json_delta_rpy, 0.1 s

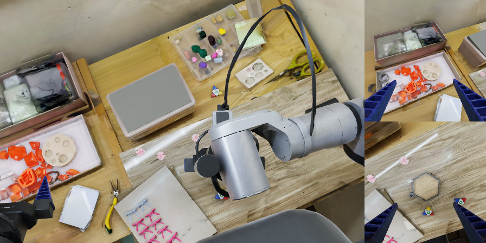R 246 -96 81, 13 -3 -99, -30 -95 -1, 103. L 339 321 170, 78 -21 -60, -26 -97 1, 103. Camera 181 19 957, 21 -7 -97, -32 -95 0

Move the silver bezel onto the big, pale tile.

{"right": {"position": {"x": -0.2, "y": 0.1, "z": 0.4}}}
